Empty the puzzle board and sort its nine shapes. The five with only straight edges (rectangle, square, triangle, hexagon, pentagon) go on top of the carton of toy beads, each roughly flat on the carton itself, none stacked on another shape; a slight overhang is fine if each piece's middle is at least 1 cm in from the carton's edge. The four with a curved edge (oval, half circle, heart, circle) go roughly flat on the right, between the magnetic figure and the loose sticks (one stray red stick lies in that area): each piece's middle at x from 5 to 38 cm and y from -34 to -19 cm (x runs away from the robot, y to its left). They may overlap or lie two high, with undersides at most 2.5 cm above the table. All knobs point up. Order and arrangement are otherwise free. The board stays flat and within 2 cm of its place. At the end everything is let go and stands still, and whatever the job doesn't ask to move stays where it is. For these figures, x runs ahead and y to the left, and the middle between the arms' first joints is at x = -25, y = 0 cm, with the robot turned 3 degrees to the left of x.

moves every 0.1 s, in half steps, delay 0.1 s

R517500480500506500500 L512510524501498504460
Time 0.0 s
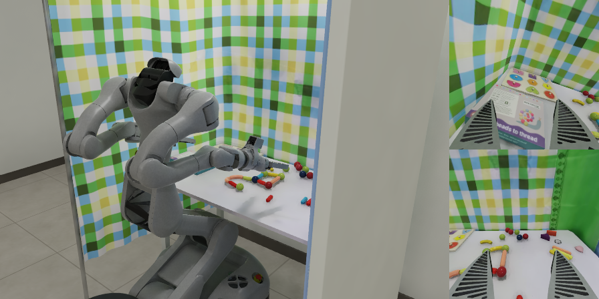C520 R556667654560535572577501436119e436626544 L454672736558539571581470450119e366629602

R534500459500512500500 L524518548499496508460
R543500446500516500500 L544528578500494513460e518632610
R547500441500518500500e501494492 L556532599501494517460e536648647
R548500439500520500500e510496484 L571532608502496519469
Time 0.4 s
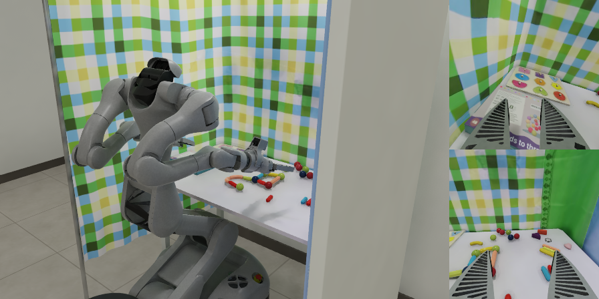C520 R564666644567535566570502428119e435626545 L460680749550546574586478455042e372646617

R545502445499518498500 L572528615504494517493
R547502443500516500500 L566532617504492517500
R550500441500518500500e509508492 L563538614502492519500
R547502443500518500500e517508483 L554538600501494517500e571534620
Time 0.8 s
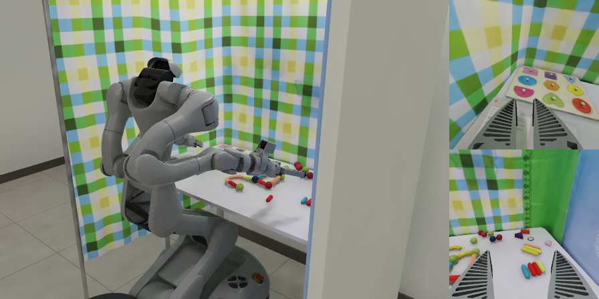C520 R573666632575535556560502420119e436626544 L472689771539551576591490460033e387665644

R545502445500516500500 L547534588503494516500e557518603
R540498451500514500500 L538526565502496512500
R535500458500514500500e515508487 L528518550504496507500
R519502476500508500500e516502482 L514506530
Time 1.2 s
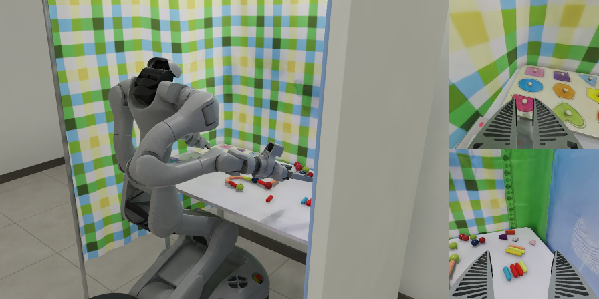C520 R581667622580535548551502414119e438628543 L480696784532554578593499463033e397669660

R506500495 L505498512
L499494506
L498494504
L498496504
L498496504
L500496503
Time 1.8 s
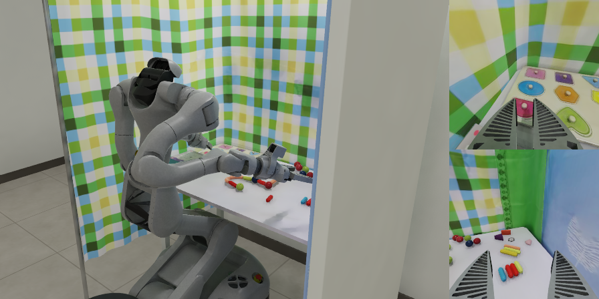C520 R582667622581535548551501414119e439628541 L480696786532554578593499463033e399669662

hold
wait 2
L504518515
L510538528
L508540522
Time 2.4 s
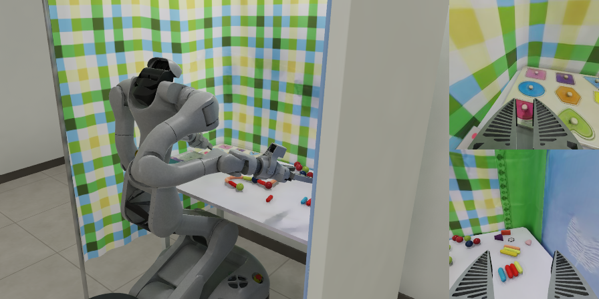C520 R582667622581535548550501414119e439628541 L481700788531553579593500463033e399669663

L505532512
L501520504
L498514501
L497508500497500500486
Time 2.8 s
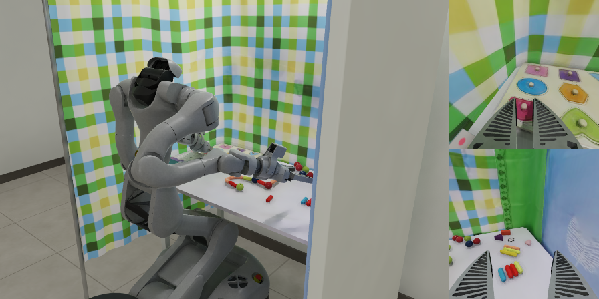C520 R582667622581535548550501414119e439628541 L482704790531553579593500463033e399669664

L497506500497500500486
L500506497498502501494
L502506496
L501506494
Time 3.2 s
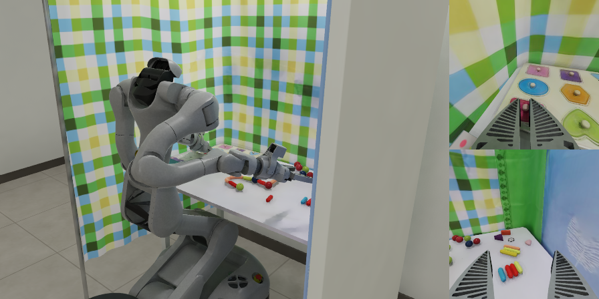C520 R582667622581535548550501414119e439628541 L481704791531553579593500463018e399669664

L502506493
L502504496499500498491
L502504496499500498491
L500504497
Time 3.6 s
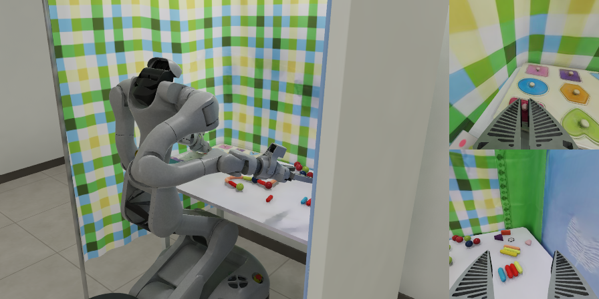C520 R582667622581535548550501414119e439628541 L482704790531553579593500463011e398669664

L499504498
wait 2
L499496498
L500490500
L502468499
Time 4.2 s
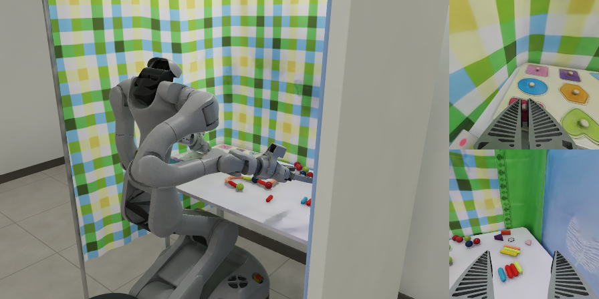C520 R582667622581535548550501414119e439628541 L481704790531554578593500463011e399669665

L503444500
L501432504
L501430504
L503456503
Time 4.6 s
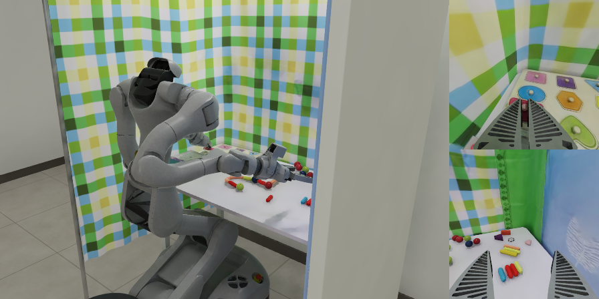C520 R582667622581535548550501414119e439628541 L481692790531554578593500463011e401669667

L503482503e499498514
L501496502e495498509
L497496505
L498496504
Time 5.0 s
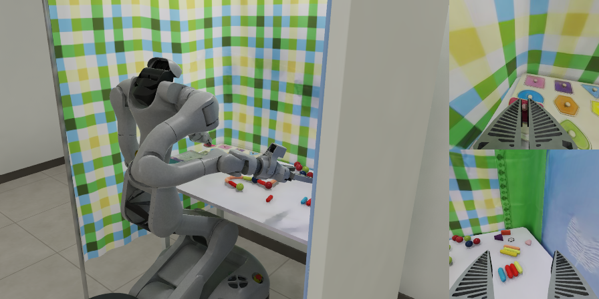C520 R582667622581535548550501414119e439628541 L482691790532554578593499463011e402669668

L498496504
L498496504
hold
hold
hold
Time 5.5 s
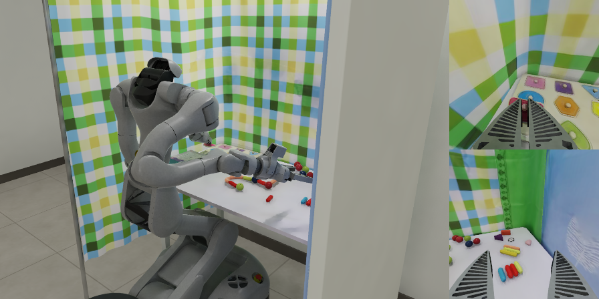C520 R582667622581535548550501414119e439628541 L482690790532554578593499463011e402669668

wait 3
L525500480500506500500
L549500459500512500500
L577502433500518500500
L593502418500522500500
L598500414500524500500
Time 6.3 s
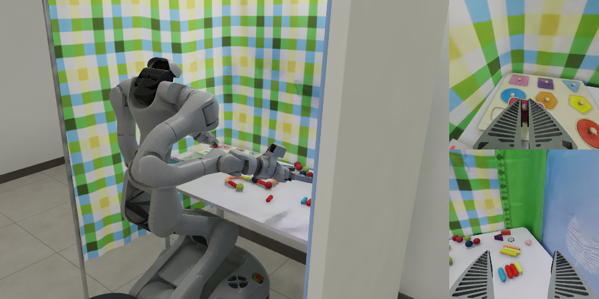C520 R582667622581535548550501414119e439628541 L498690777542554573587499451011e403669668

L597500417501524502500
L597500417501522502500
L599502418501522502500
L601498419501524502500
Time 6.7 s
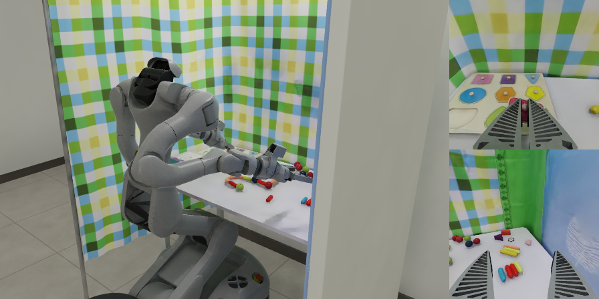C520 R582667622581535548550501414119e439628541 L519691759554554565577499437011e406669668

L601496419501524502500
L601498419500524500500
L603500417500524500500
L606498415500524500500
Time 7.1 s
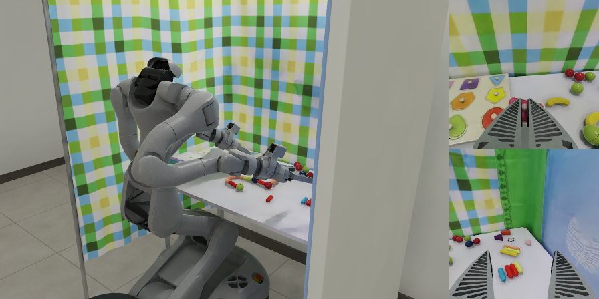C520 R582667622581535548550501414119e439628541 L540691741564555554565499424011e413668671

L609494415502524499500
L609492415502524499500
L610492417502524499500
L612492415500524497500
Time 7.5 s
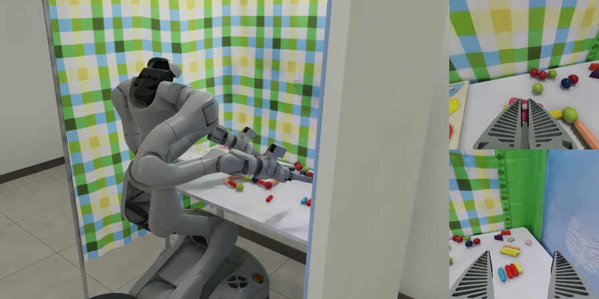C520 R582667622581535548550501414119e439628541 L562691722572555542551500414011e424665675

L612490415500524497500e562474534
L612490413502526499500e566468536
L610490420502524499500
L612488413500524497500
